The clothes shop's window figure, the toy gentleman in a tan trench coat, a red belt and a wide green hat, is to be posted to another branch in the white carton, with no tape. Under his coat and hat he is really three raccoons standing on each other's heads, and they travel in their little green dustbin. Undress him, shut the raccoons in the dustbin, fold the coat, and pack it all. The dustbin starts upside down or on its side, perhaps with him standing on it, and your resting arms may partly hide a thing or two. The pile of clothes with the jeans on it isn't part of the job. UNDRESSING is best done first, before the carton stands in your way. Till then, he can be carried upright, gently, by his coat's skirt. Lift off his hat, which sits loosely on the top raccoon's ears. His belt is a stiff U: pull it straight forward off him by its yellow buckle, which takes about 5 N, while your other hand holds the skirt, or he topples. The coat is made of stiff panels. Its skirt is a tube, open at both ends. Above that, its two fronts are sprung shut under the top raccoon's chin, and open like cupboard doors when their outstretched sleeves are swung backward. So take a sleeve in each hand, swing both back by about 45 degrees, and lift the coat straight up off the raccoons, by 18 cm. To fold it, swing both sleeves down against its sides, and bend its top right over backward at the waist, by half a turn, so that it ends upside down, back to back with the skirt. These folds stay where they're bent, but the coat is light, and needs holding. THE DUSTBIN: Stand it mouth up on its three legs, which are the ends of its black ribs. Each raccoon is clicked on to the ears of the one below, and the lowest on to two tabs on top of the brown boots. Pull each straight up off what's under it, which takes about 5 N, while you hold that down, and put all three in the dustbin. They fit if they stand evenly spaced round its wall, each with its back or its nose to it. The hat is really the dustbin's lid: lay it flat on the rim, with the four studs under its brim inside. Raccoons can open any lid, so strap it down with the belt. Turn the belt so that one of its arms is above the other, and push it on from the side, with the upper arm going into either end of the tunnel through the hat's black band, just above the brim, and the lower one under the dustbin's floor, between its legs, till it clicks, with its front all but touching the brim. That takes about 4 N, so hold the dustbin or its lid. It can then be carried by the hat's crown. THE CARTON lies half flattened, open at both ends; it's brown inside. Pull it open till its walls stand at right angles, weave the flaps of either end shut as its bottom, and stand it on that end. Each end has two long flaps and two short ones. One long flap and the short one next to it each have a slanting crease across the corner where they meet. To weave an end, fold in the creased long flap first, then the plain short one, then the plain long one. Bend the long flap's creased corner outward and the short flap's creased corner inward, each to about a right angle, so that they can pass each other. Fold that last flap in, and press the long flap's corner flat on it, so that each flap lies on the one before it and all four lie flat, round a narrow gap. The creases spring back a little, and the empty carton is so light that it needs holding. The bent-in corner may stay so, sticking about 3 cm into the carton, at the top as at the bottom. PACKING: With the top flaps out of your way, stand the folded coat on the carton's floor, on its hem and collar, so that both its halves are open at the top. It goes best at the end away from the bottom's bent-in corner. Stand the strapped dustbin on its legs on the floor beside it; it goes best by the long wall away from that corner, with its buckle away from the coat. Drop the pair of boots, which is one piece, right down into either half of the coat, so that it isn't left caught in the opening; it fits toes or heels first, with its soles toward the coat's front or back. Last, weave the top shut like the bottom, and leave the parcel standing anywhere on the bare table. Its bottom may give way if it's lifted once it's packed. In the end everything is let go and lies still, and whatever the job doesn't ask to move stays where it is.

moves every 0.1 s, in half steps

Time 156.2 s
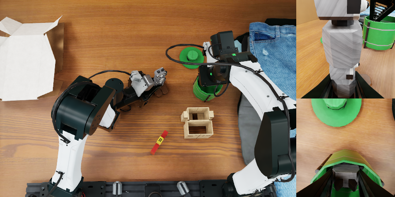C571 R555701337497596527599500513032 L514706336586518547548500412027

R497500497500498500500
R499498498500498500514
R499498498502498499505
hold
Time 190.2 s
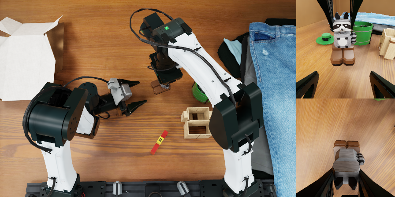C571 R515690332501600499537498407032 L499699325593514535536500407069

R500484500
R501484502
R501484502
R501484502
R501484502
R500484500
R500484500
R501484502
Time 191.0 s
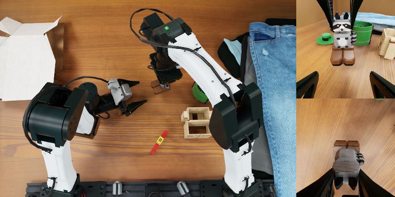C571 R515690332501600499536498407032 L499699325593514535536500407069

R500484500
R501484502 L518488516506498498500
R501484502 L535478533509498495500
R500484500 L554480543508498494500
R500484500 L569494542501498492500
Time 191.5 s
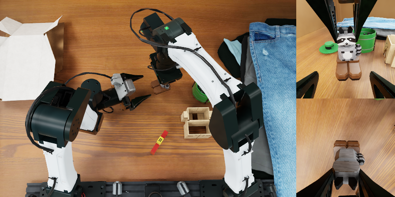C571 R515690332501600499536498407032 L502695328593509536536506407069

R501484502 L572512533494498492500
R501484502 L570524530489498493500
R500484500 L558526529489496496500
R500484500 L550526526489496499500
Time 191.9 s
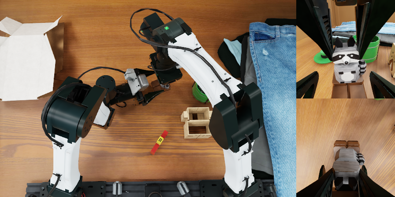C571 R515690332501600499536498407032 L514695333594505534534505406069

R501484502 L537526519489496499500
R501484502 L529526513490496501500
R501484502 L507538499487498503500
R500484500 L491546489487498506500
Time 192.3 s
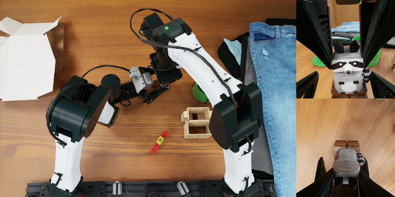C571 R515690332501600499536498407032 L516695334594505534534504406069

R500484500 L491546489487500506500
R501484502 L495544488487500506500
R501484502 L498536494491500505500
R500484500 L498534494491500505500
R500484500 L498534494491500505500
R501484502 L498534494491500505500
R501484502 L498534494491500505500
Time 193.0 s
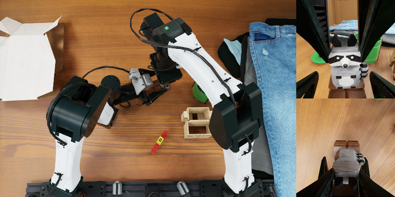C571 R515690332501600499536498407032 L516697333594507534534502406069

R501484502 L498534494491500505500
R500484500 L498528494493500504500
R500484500 L499516496
R501484502 L500506500
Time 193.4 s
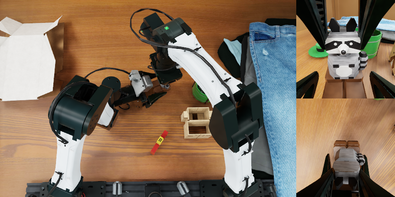C571 R515690332501600499536498407032 L516700332594509534534499406069

R500484500
R501484502
R501486502
R500486500
R500484500 L500502500502500499500
R501486502 L500500500504500499500
R501484502 L500504500
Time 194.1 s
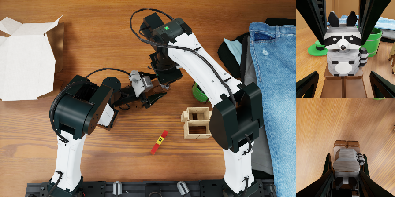C571 R515690332501600499536498407032 L516701332594510534534499406069

R500484500 L501504502
R500484500 L500504503
R501484502 L500500503
R501484502 L500496503
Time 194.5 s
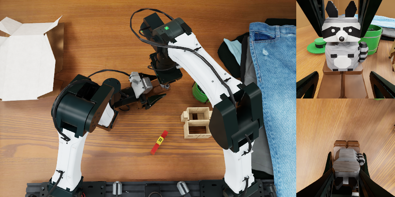C571 R515690332501600499536498407032 L515703332594510534534499406069

R500486500 L501500502502500499500
R501486502 L501500502500500500492
R501486502 L500496503502500499492
R500486500 L500494503502500499484
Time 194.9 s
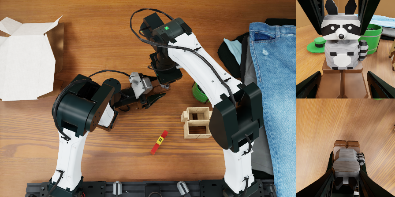C571 R515690332501600499536498407032 L515704331594510534534499406059

R500484500 L500494503502500499484
R500484500 L500494503502500499484
R500486503 L501494502502500499484
R500486503 L501494502502500499492
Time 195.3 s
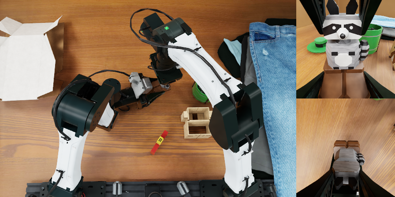C571 R515690332501600498536498407032 L515704332593510534534499406048

R500486503 L501494502502500499492
R500486503 L501494502502500499492
R500484503 L501494502
R501486502 L501496502
R500486503 L501496502
R501486502 L501496502
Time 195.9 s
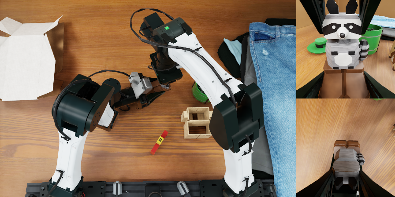C571 R515689332501600499536498407032 L515703332593510534534499406048

R501488502
R500488503
R501488502
R500488503
R500488503
R501488502
R500488503
R500488503
R500488503
R498482507507500505500 L501500502
R493474511508500506500 L500502503
R493464514509500505500 L497506503498498501490
R491456518511500507500 L497514503494496502490
R491446518511500507500 L494518502493494504490
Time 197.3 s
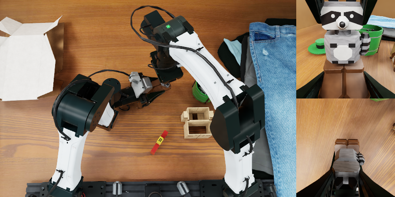C571 R515687332501600500536500407032 L515703332593510534535500406048

R493444516508500506500 L494520502493494504490
R499450508 L494514502495494504490
R499456508 L496512501495494504490
R501464510 L498492504503496500490
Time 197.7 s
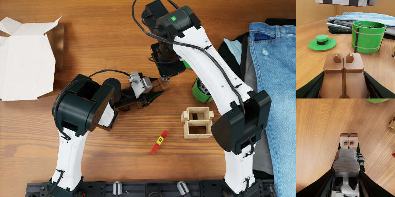C571 R515675333498600504536505407032 L515705332593512536536497407048

R499474511 L501472507510498497490
R499494511 L506458510515502493490
R497510513 L510444515519504492490
R498534501491498495500 L511444517519504492490
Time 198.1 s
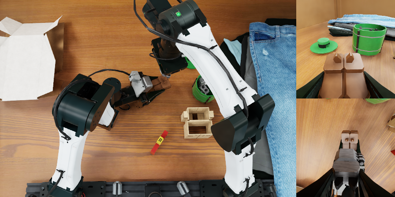C571 R515669333497600507536507407032 L515703333593510536536499407048

R501548494486498493500 L510446512518504493490
R503548495486500493500 L503478495506504498490
R503546495486500493500 L497510481496504501490
R502540499488500495500 L497508481
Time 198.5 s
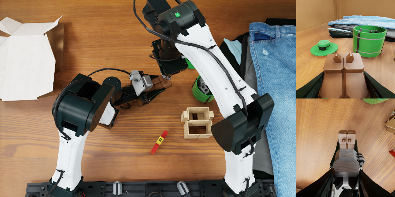C571 R515670332498600505536505407032 L516703333593509535536500407048

R500538500491500495500 L497506484
R500538503491500495500 L498502488
R500538500491500495500 L499500490
R500538500491500495500 L499500490
R500538500491500495500 L499500490
R500536500491500495500 L499500490
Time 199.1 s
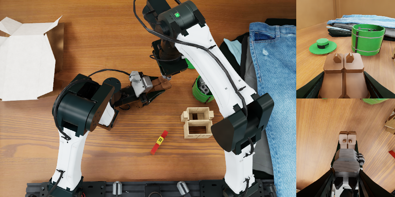C571 R515671332498600505536505407032 L515703333593510535535500406048

R500536500491500495500 L499500490
R501536502491500495500 L499500493
R501536502491500495500 L501500492
R501536502491500495500 L499498493
R501536502491500495500 L501498494
R501536502491500495500 L501498494
R501536502491500495500 L501498494
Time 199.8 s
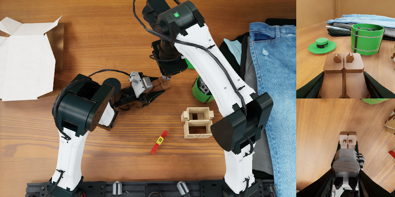C571 R515671332498600504536504407032 L515703332593510535535499406048

R500530500492500496500 L501498494
R500518500 L501498494
R500504500 L501498494
L501498494
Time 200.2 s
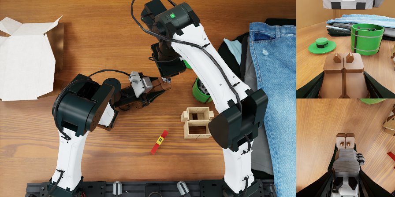C571 R516675331501600500536500407032 L515703332593510535535499406048

L499498496
hold
hold
hold
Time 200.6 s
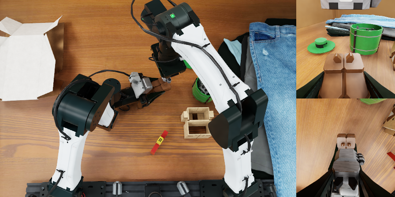C571 R516675332501600500536500407032 L515703332594510534534499406048

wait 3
R517484504503486503500
R535468507505474503500
R554462505506442501500
R568456500507416499500
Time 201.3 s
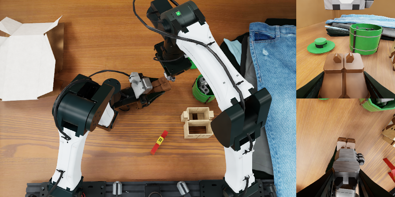C571 R520675333500600499550499413032 L515703332594510534534499406048

R572454499512390498500 L489486499494492505490
R575456500512374498500 L479476497486484509490
R577464498510364497500 L454468473467472523490
R580472499510360494500 L434460459456464534490
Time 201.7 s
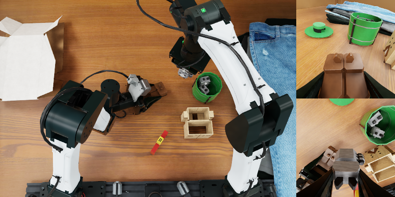C571 R532672332500600500589500453032 L510706325589529535541482411048

R577480496508358494500 L428444445453462547490
R579482494506356492500 L435428450458464556490
R580488496506356492500 L427434447461466566490
R580494496508356491500 L422446448462470573490
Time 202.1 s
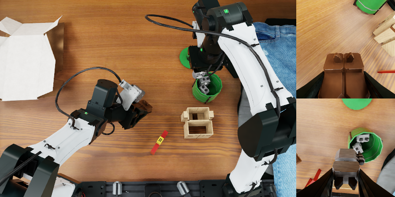C571 R543673331500600500600500510032 L498702310569567528562466430048

R581500494506354492500 L415466448464476585490
R581504494505354491500 L410484445460480593490
R579508494505360491500 L415492451468488592490
R574512495505366491500 L419496459475492589490
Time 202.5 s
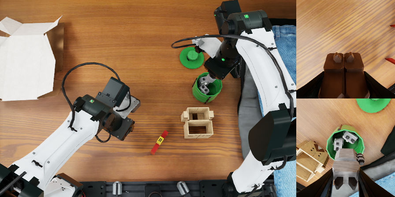C571 R557678331501600500566499575032 L481700292520598501581484444048

R557504494504394492500 L431518467482496569490
R542496494505418493500 L440536469488498554490
R515496493502448496500 L464540488496500532490
R497500490497468497500 L478540495500502521490
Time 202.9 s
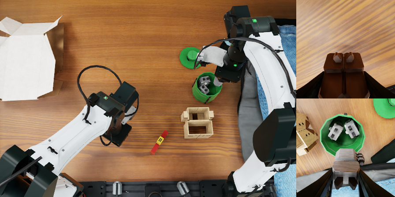C571 R562681330502600499534500594032 L475705288498600493584498446048

R494496492497482497500 L485532497502502514490
R498494494499490498500 L489522496502502512490
R497494497500494497500 L487514490494500508490
R497494497 L487508487491500505490
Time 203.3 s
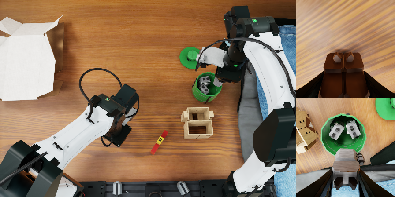C571 R562682330502600499531500595032 L474708288496600494584500446048

R497494497 L490506488491502505490
R497494497 L490504488493502504490
R497494497 L489504491494502505490
R499494498 L489504491494502505490
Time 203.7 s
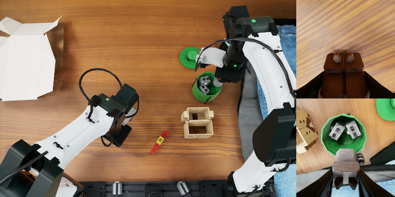C571 R562682330503600499530500596032 L474708288497600493584499446048

R499496498 L489504491494502505490
R500496500 L489504491494502505490
R500496500 L489504491494502505490
R500496500 L489504491494502505490
R500496500 L489504491494502505490
R500496500 L491504492495502504490
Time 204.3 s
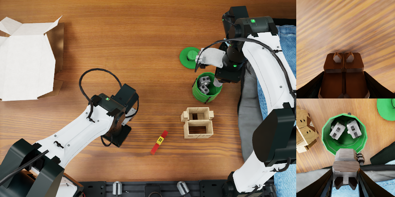C571 R562682330503600499529500596032 L474708288496600492584499446048

R500496500 L493502495
R500496500 L495500497
R500496500 L495500497
R500496500 L496500498
R500496500 L497502497
R500496500 L497500497
R500496500 L497500497
R500496500 L497500497
R498496501 L497500497
R498496501 L497500497
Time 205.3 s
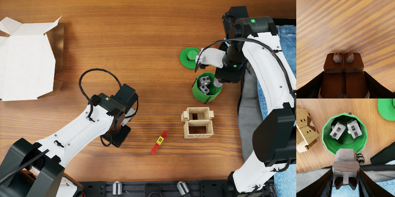C571 R562682329503600499529500596032 L473709287496600491584499446048

R498496501
R500496503
R500496503
R501496502 L498502501501502502523
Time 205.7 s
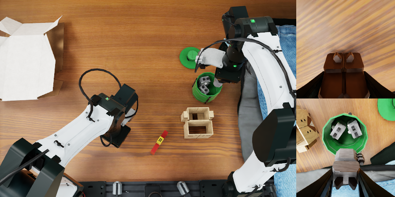C571 R562682329503600499529500596032 L473709287496599491584499446052

R500496503 L498502501501502502523
R500496503 L500500500501502502514
R500496503 L500500500
R500496503
R500496503
R500496503 L506488510506500498500
R500496503 L514476520509500495500
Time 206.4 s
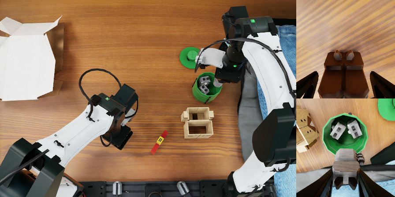C571 R562682329503600499529500596032 L473709287496599491584499446070

R500496503 L516452523512500493500
R500496503 L519430529515500490500
R499498506503496500500 L529404522515502490494
R498498510504494499500 L537390513514502491494
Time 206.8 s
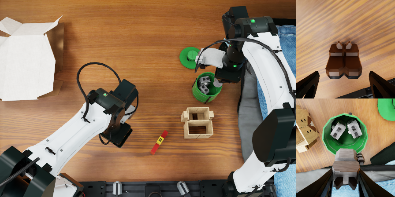C571 R562681329503600499528500596032 L474699287495599491584499445066

R496504508503490497500 L568396506506502495488
R496508508503490495500 L595408501500500497488
R497512505502488493500 L632430499496496498488
R497518503501488492500 L654450491490492501491
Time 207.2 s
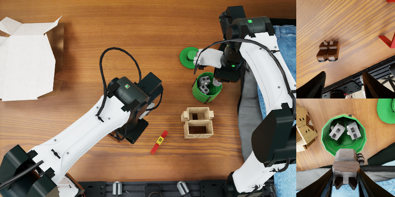C571 R561681330505600501523498597032 L489685286493599489580499440049

R497522497498488491500 L665476485488490502495
R499528493495488491500 L663494483491490502500
R501526492494492492500 L626508486493488501500
R502524493495494494500 L592512488496488501500
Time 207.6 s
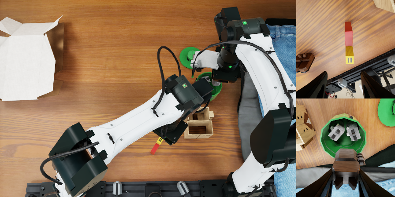C571 R560682331509600502518497598032 L512685284489598483580499439046

R504522489493498495500 L536510493494488502500
R504522486492502496500 L503514500494488505500
R504522486493502498500 L494508499495492504500
R504520489493502498500 L499506498497494503500
